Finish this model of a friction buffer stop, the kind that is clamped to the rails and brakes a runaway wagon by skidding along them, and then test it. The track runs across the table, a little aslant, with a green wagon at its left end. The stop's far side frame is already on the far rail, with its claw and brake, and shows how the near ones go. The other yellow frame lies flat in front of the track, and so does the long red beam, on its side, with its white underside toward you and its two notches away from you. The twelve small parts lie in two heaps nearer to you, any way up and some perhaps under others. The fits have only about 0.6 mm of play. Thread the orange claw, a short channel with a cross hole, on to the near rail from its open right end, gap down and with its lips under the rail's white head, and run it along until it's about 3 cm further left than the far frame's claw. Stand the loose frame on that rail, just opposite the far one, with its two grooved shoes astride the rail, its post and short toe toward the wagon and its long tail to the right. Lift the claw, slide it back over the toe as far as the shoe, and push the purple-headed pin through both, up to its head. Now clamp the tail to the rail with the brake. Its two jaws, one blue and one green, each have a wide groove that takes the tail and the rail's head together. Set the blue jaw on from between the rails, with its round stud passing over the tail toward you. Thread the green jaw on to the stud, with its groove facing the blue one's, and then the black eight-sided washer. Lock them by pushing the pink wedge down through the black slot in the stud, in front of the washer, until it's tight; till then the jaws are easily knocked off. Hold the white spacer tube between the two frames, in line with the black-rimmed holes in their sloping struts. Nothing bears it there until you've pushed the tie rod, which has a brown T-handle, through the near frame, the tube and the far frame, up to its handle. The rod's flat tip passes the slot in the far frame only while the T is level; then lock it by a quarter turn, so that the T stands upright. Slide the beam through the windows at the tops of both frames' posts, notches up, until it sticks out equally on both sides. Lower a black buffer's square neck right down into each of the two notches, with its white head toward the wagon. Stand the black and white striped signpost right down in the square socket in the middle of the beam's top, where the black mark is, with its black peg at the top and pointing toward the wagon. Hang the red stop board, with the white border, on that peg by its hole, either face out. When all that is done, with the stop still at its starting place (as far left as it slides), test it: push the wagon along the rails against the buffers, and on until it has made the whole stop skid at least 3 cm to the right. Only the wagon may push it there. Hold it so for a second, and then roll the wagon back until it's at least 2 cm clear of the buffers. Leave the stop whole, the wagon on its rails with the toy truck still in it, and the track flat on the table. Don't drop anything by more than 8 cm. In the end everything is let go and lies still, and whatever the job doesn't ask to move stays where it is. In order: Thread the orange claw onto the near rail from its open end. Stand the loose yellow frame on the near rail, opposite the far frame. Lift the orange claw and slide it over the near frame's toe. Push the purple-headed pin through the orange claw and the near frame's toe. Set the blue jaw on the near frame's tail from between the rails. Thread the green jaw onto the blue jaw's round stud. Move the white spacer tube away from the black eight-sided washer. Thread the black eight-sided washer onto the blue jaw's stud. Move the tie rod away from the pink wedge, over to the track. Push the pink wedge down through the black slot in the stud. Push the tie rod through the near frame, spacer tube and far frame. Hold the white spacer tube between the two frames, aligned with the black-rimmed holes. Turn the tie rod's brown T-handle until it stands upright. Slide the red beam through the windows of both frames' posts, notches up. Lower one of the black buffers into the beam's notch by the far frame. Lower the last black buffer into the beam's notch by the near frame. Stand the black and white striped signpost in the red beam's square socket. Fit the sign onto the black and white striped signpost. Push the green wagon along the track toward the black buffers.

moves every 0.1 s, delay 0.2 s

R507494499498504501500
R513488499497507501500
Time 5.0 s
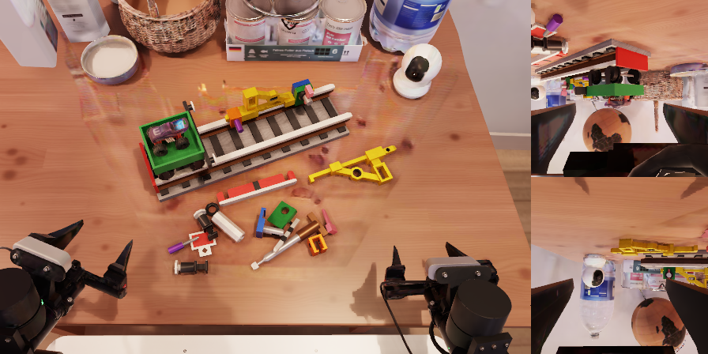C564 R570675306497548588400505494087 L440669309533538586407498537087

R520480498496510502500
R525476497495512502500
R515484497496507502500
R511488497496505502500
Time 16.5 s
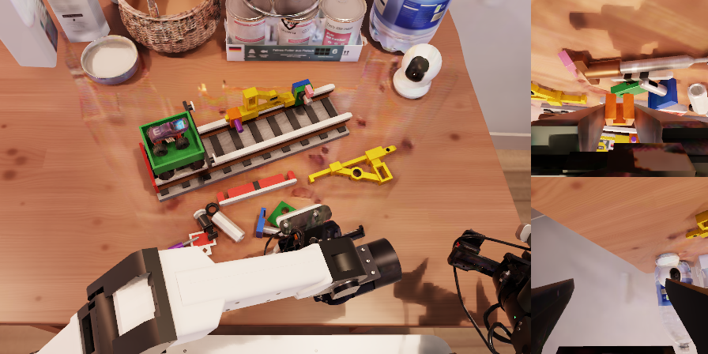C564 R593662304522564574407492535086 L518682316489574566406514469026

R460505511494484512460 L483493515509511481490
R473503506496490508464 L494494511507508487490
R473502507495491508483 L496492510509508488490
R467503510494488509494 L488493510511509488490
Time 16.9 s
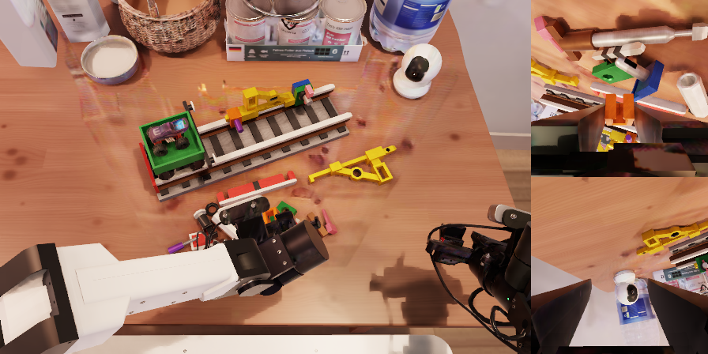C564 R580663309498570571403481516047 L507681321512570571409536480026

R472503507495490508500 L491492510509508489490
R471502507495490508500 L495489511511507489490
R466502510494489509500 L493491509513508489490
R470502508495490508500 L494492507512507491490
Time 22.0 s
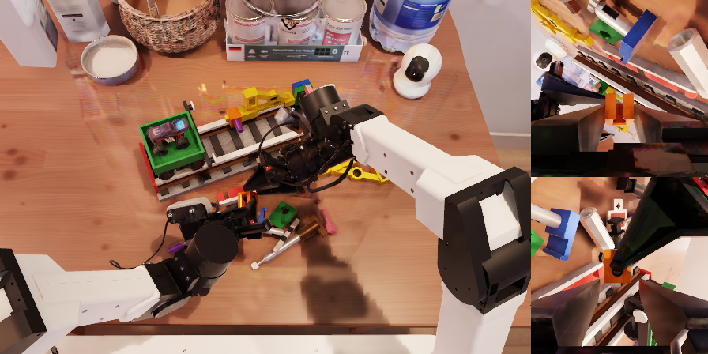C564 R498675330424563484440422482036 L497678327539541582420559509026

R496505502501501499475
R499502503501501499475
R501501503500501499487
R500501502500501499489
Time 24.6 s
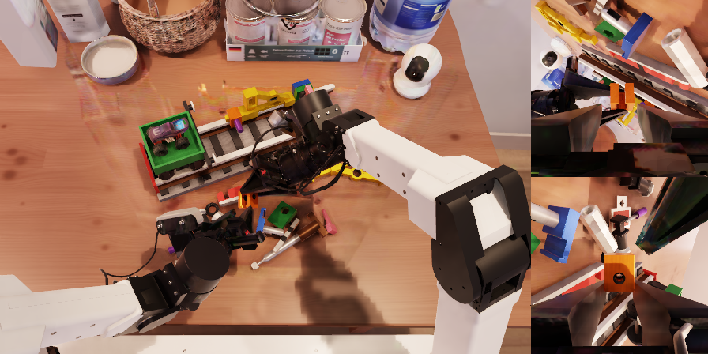C564 R496678331425564485439423482023 L494674321540540582420559510035

hold
hold
R505491504 L491496493500498502500
R509481507 L483493486500498504500
R514474511501501500490 L472493485500496508500
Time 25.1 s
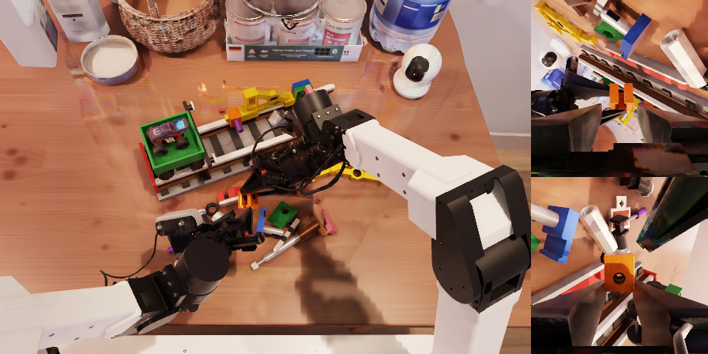C564 R496677331425564485439423482023 L494674320539541582420559510035

R517474512 L465496488499495511500
R519475513501500499490 L462497489499494513500
R518480512506501500490 L461498490499495513500
R517486511509501500490 L460499492499495513500
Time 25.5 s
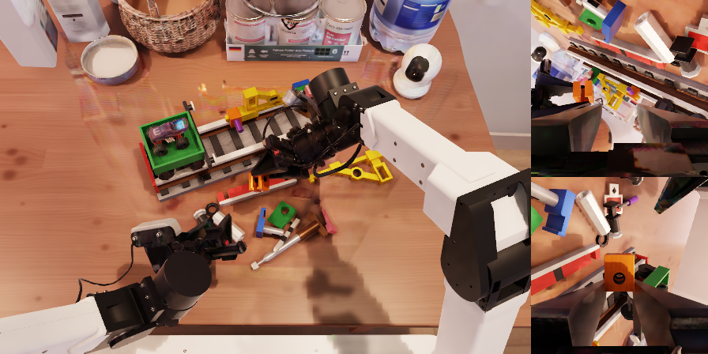C564 R501668336424564488439423482023 L484670316532543584415552506035

R516486514512502500490 L460499493499495512500
R511492511509501499490 L472500495499496509500
R511494511510502499490 L472500495499497508500
R514494513511502498490 L467498495498497509500
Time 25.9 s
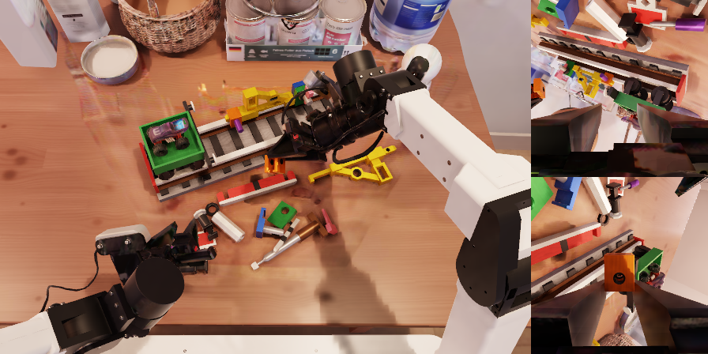C564 R507661341423564496439425475023 L470668313521546586409541501035

R517491517514503499490 L461496494498496510500
R511495511510502499490 L474500495498498508500
R510496511510502498490 L475500495498498507500
R513496514512503498490 L468498494497498508500
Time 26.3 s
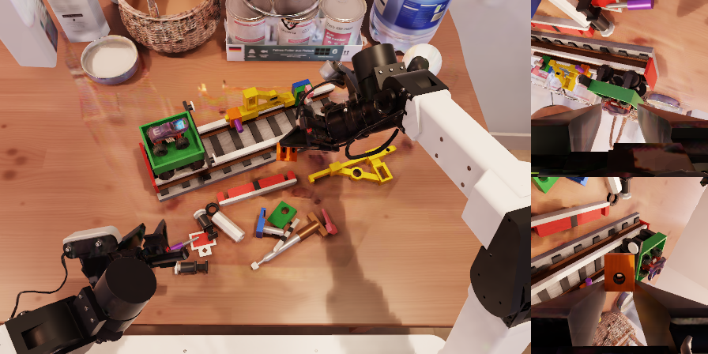C564 R512658345423564506438429467023 L458666311512549587406532495035

R517495517514504498490 L462497493497497509500
R511497513510503498490 L476500495497499507500
R510498512510503498490 L477499495497499506500
R513498513512503498490 L470496495498499506500
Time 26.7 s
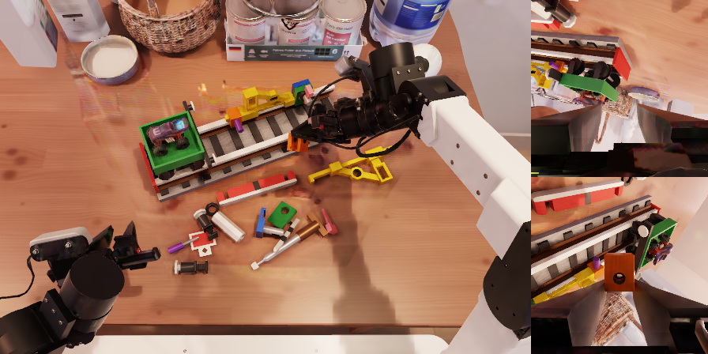C564 R517656349424563518436434461023 L446665310504551586403524490035

R516497517514504497490 L464494494497498508500
R511498513510503498490 L478497496497500506500
R511499513510503498490 L478497496497500506500
R514500515512504497490 L471495495498499506500
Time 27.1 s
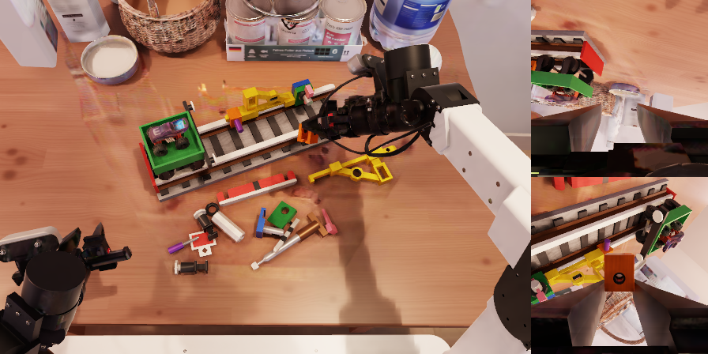C564 R522655353426561528433441455023 L434664309496554584403516485035

R516499518515505497490 L465493494498499507500
R510498513510504498490 L482496497498502505500
R513499516512505497490 L483495497498502505500
R519502520516506496490 L473494496497500506500
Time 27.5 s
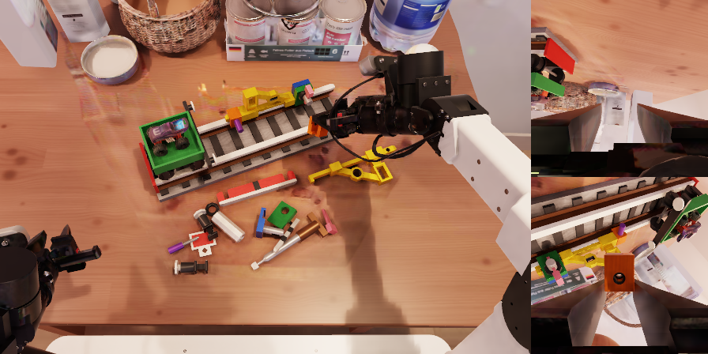C564 R527655357429558539430448451023 L422663307488556582403509479035

R516501517513505496490 L480494498498500505500
R516501518515506496490 L491496499499503504500
R520503521518507495490 L491496499500502503500
R525507526520510494490 L493496500
